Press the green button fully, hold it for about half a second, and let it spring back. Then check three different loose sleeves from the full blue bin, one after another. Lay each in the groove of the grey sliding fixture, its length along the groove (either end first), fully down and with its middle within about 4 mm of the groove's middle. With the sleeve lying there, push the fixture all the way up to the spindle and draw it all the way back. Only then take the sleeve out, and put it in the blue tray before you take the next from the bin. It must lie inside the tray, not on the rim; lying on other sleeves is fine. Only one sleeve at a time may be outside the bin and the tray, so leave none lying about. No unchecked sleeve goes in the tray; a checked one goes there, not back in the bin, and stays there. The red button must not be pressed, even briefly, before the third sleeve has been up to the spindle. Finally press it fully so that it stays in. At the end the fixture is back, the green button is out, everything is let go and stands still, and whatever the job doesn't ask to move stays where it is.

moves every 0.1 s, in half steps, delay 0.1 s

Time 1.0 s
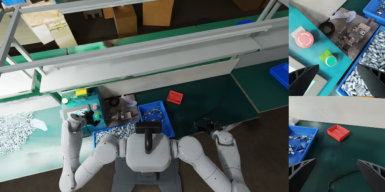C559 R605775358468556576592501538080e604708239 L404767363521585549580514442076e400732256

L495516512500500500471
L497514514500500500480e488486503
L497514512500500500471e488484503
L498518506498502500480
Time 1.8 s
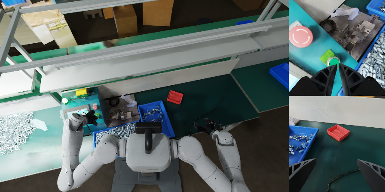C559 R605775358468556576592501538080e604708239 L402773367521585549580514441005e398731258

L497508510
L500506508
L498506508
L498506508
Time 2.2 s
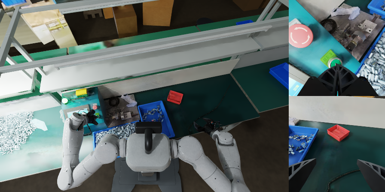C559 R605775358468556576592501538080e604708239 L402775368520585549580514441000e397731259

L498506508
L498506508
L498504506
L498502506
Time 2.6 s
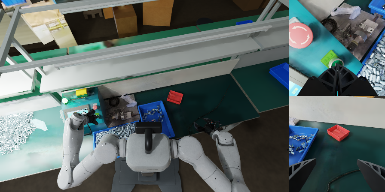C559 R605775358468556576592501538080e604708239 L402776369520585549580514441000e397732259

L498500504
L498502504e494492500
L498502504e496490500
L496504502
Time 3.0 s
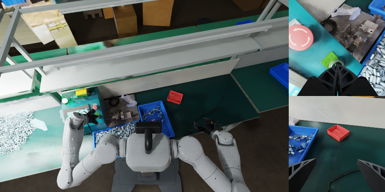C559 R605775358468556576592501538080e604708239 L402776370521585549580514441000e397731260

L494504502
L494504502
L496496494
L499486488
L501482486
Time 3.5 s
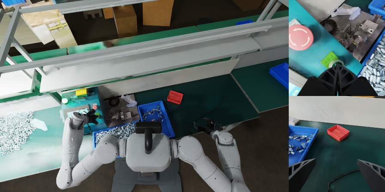C559 R605775358468556576592501538080e604708239 L402775369521585549580514441000e397730259

L503480484500500500535
L503478482500500500535
L501476482500500500527
L503476482500500500508
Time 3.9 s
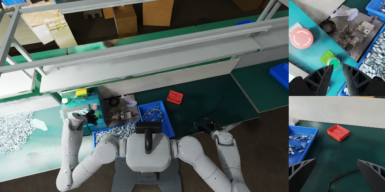C559 R605775358468556576592501538080e604708239 L403771366521585549579514441033e398729257

L503476484
L501486490
L500496496
hold
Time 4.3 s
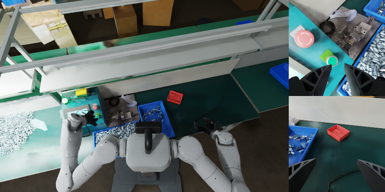C559 R605775358468556576592501538080e604708239 L403768364520585549579515441034e398728256

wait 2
L502500502500502500500e498498500
L506502506500508506500e487488509
L513506515497520516500e473474522
L525514519493532522500e458458540
L533518524490542527500e447446555
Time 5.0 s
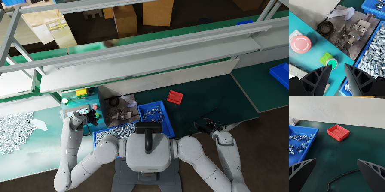C559 R605775358468556576592501538080e604708239 L406769366519587545570520432034e393723260

L543526524488548531500e444436571
L553532525488556533500e447430585
L565540520486564533500e452426599
L574550510486568533500e464428612
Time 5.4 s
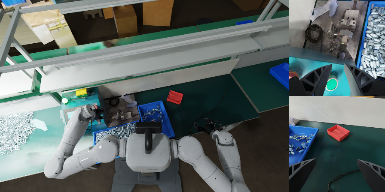C559 R605775358468556576592501538080e604708239 L416775371513594532534526410034e384711276

L582558501484572531500e475432621
L587562487482574527500e489438630
L585564477483572523500e505446630
L586568463483570519500e517458627
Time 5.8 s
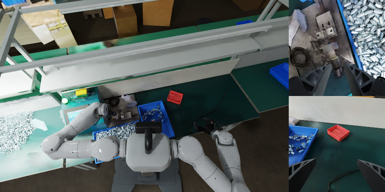C559 R605775358468556576592501538080e604708239 L433786370507598518481519404034e381699299

L577564454483566517500e527466620
L569556452485562513500e534476608
L559552449485554511500e537486594
L547542451486544507500e536492576
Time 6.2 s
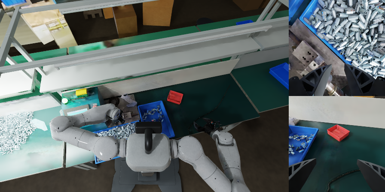C559 R605775358468556576592501538080e604708239 L446798362502600505441505419034e386694320

L534530460490532505500e529496556
L517518477494518504500e518498533
L509508490498508502500e509500515
L500504498
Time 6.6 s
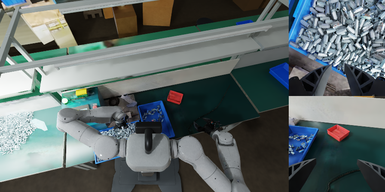C559 R605775358468556576592501538080e604708239 L451802356500600500430500429034e390693328

hold
hold
hold
L506502506502508500500e506498508
L521508519506528498500e518492529
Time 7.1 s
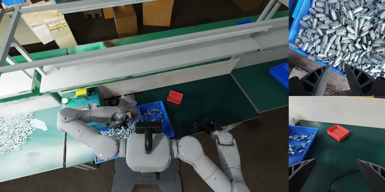C559 R605775358468556576592501538080e604708239 L452802356500600501428500430034e392692331

L542514532508552498500e539484554
L558518537510572501500e562478576
L572520534508586500500e579474585
L571524516504592502500e592474581
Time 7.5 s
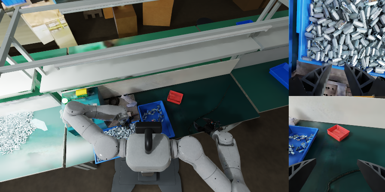C559 R605775358468556576592501538080e604708239 L463806362504600505404505472034e402689342

L562524504500590506500e596474574
L547522491495580510500e593478559
L531518490495564510500e578484542
L514510493498540506500e551488525
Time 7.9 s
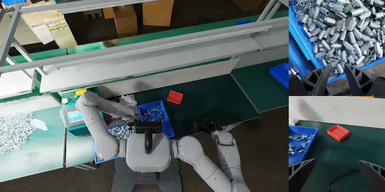C559 R605775358468556576592501538080e604708239 L473810360501600500404501528034e417686353

L504504500500514502500e522492509
L500498506
L500498506
L500498506
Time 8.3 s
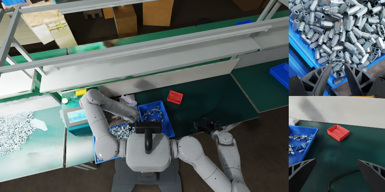C559 R605775358468556576592501538080e604708239 L474811360500600500406500534034e423685356

L500498504
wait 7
L500510498502500508500
L500522496505500516500
L504530492505502518500
L506530492505502516500e583506527
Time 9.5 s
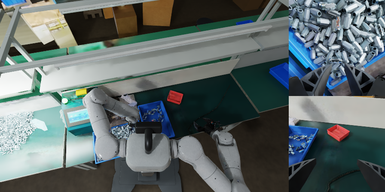C559 R605775358468556576592501538080e604708239 L473814360491600504406490534034e429686359

L504522494503502510500e571492518
L498512498502504506500
L498508504
L500508502
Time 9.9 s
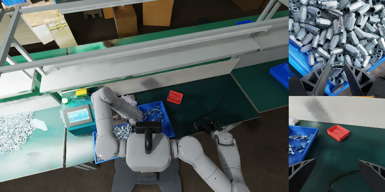C559 R605775358468556576592501538080e604708239 L474817360486599505407485534034e438686361

L500510498e528488504
L500510498e536484504
L494508498
L492506498
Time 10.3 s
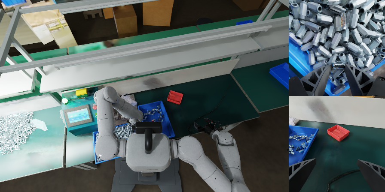C559 R605775358468556576592501538080e604708239 L475819360487599506407486534034e442685362

L492504498498500500466
L494504498498500500466e512494501
L488502497500498504478e512494501
L480502499500500506491
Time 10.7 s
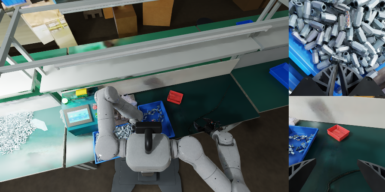C559 R605775358468556576592501538080e604708239 L476819360490599505407488534010e443684362

L480502499500500506491
L480504499500500506491
L480494499
L480482499
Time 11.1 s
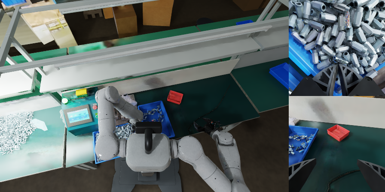C559 R605775358468556576592501538080e604708239 L476818360489599505407488535009e443683362

L480474501498498502493
L496470504e495462490
L496470508498498494500e495460488
L496478506
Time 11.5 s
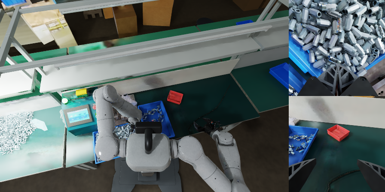C559 R605775358468556576592501538080e604708239 L473813360489599503407489534000e442678360

L496478506500500496500
L498474502498500494500
L496470508498500494500
L496480508
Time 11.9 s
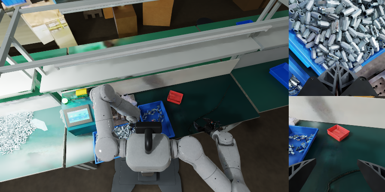C559 R605775358468556576592501538080e604708239 L473808361493600502406492534000e439673358

L498492504
hold
hold
hold
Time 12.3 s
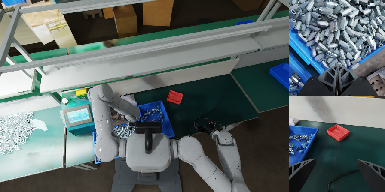C559 R605775358468556576592501538080e604708239 L472807361493600502406493534000e437672357

hold
L500500496500496496500e494500500
L503502484497480490500e478502497
L502504470493458484500e460508492
L502506460493438480500e443512487
L497506456491422475500e427516480
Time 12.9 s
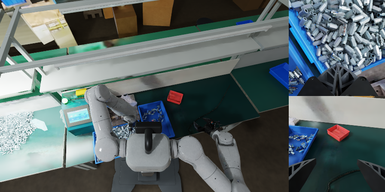C559 R605775358468556576592501538080e604708239 L473808357504600500400504507000e430673355

L491506455491412475500e415520473
L474504460493404482500e410524465
L460504458493402490500e410528457
L443506453492404498500e413530451
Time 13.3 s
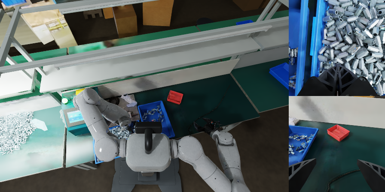C559 R605775358468556576592501538080e604708239 L469808350516599505419516443000e414677349

L433508442492410504500e419532445
L430506428487418509500e427532444
L434504420485432513500e439530446
L446502423485446513500e453526453
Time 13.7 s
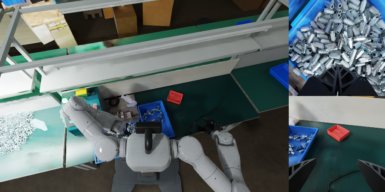C559 R605775358468556576592501538080e604708239 L454809338506600506464508407000e400682339

L462500434487462511500e466520464
L478498457492478508500e479514477
L493500480494492502500e491506489
L498502492
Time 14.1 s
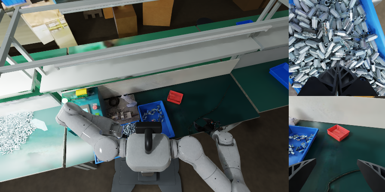C559 R605775358468556576592501538080e604708239 L449809329500600500481500402000e395685333

hold
hold
hold
L504512500490498501535
L508522498480498505535
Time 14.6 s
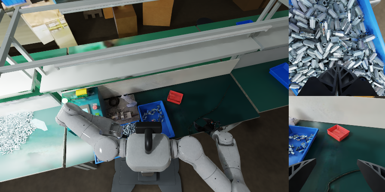C559 R605775358468556576592501538080e604708239 L449810329500600497482497402009e396686335

L508516502486500503526
L510518501486500503508e543498549
L510524497478498503500e557498557
L508516506488502503500
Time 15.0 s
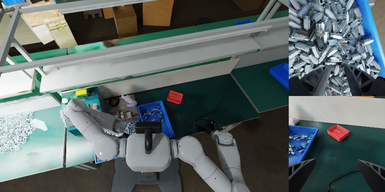C559 R605775358468556576592501538080e604708239 L451814329498599483484483403034e402687342

L502518502486502503500
L502522496478500505500
L500518502486500503500e536506530
L504508500e519500515
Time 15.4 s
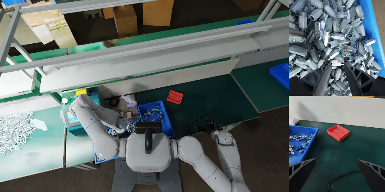C559 R605775358468556576592501538080e604708239 L451818329496596473484473405034e409688348

L498504496
L500508498
L500510498
L500508496e519498513
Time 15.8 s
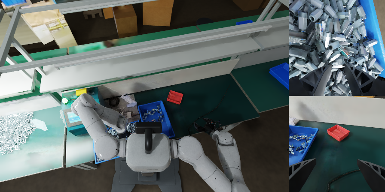C559 R605775358468556576592501538080e604708239 L451819329496596473484472405034e411688350

L500506496e523494515
L496506498
L498506500
L500506498
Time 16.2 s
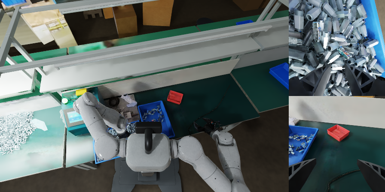C559 R605775358468556576592501538080e604708239 L451820328496596473484473405034e413688352

L500504496500500500466
L500502498500500500466e514496507
L500500498500500500474e514496507
L500500498500500502474
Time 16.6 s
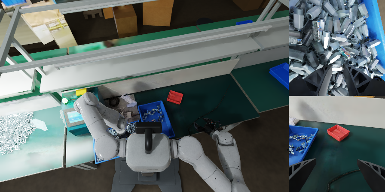C559 R605775358468556576592501538080e604708239 L451820328496596473483473405027e414688352

L500500498500500500474
L502490498
L502480498
L500472502504500500490
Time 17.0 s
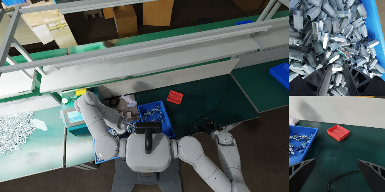C559 R605775358468556576592501538080e604708239 L451819328496596473483473405027e414686352

L500470506508498500490
L502470506510498499490
L502474506508500498490e497468488
L500474506510500499490e497468488
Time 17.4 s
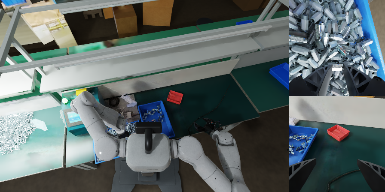C559 R605775358468556576592501538080e604708239 L451813329496598478484478404027e412681349

L500472508510500499490
L500468506510500499490
L500474508510500499490
L500486504
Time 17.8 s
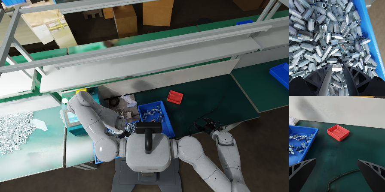C559 R605775358468556576592501538080e604708239 L451808330497599485483485403027e411676346

L500496502
hold
hold
L503500510502502498490e500498500
L512502535506508492490e504494500
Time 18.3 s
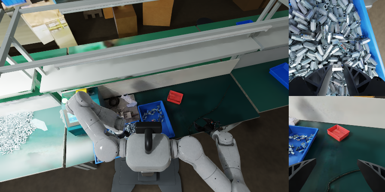C559 R605775358468556576592501538080e604708239 L451808330498599487483486402027e410675345

L522506567513516485490e512488503
L526504598519526483490e518484507
L526498614521538483490e524480507
L527490622521548481490e528476508
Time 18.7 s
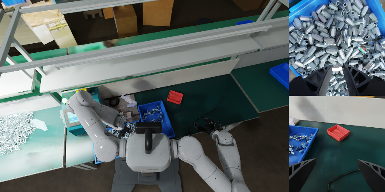C559 R605775358468556576592501538080e604708239 L457808347509599497464500407027e413672346

L519482621521556485490e530474508
L504476612518560493490e532474506
L488472601514564501490e534474506
L473468593509564511490e534474506
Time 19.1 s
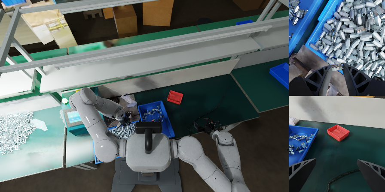C559 R605775358468556576592501538080e604708239 L459804369518598502428514432027e419667347

L457466584507560516490e532476504
L452464573507554518490e528478502
L450466563505546520490e524482501
L455472548503534520490e518486501
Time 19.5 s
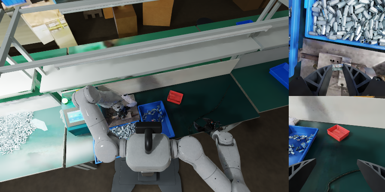C559 R605775358468556576592501538080e604708239 L450798382506600499406505466027e424663348

L472480530501518512490e512492501
L491490514500506504490e506496500
L500496506
hold
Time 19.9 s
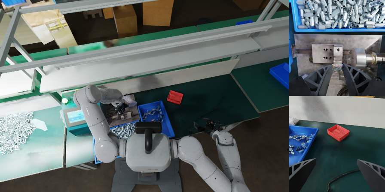C559 R605775358468556576592501538080e604708239 L446795386500600500404500473027e426662348

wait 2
L502512500
L502524498
L502532494500502500490
L504534494
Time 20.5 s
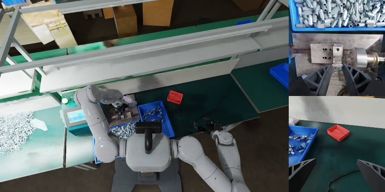C559 R605775358468556576592501538080e604708239 L446798386500600500404500474027e426664350

L504532496
L504526496
L502520496
L502516498
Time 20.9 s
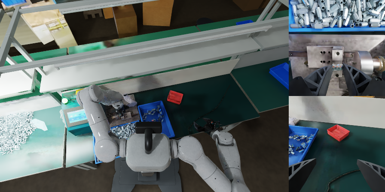C559 R605775358468556576592501538080e604708239 L446803386500600500403500474027e427667352

L502514498
L504514498
L504510500500502500514
L504506500500502500509
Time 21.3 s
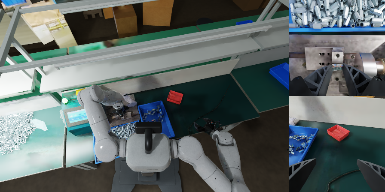C559 R605775358468556576592501538080e604708239 L446805386499600500403499474027e427669352

L502490500500502498508
L502478500
L502480502500500500474
L500488502500500500474
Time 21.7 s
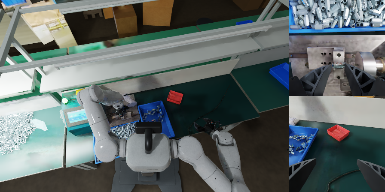C559 R605775358468556576592501538080e604708239 L447803386500600500403500475026e427668352

L500498498500500500484
hold
L500506498
L500508498
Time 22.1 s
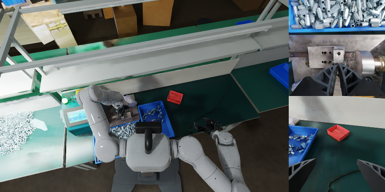C559 R605775358468556576592501538080e604708239 L447802386500600500403500475010e427667352

L500510498
L500510500
L500510498
L500508498
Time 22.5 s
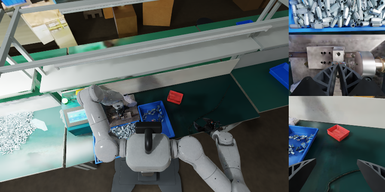C559 R605775358468556576592501538080e604708239 L447804386500600500403500475010e427668352

L500508498
L500508498
L500508496
L500508496
L502498496
L502488496
L500490498500456500540
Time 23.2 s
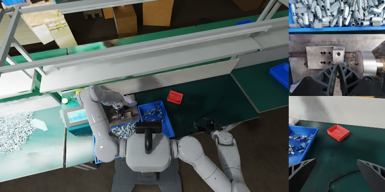C559 R605775358468556576592501538080e604708239 L447803386500600500403500475010e426668352

L500494502500410500540
L502498498500394498540
L504502496500394498532
L504504492498396498520
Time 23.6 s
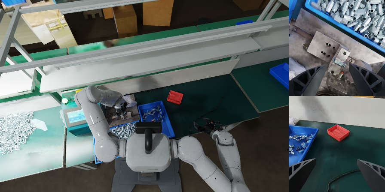C559 R605775358468556576592501538080e604708239 L446802387499600501444501417063e422669350

L506504492498396498509
L504502496498396496500
L504502498500396496500
L504504498500440498500
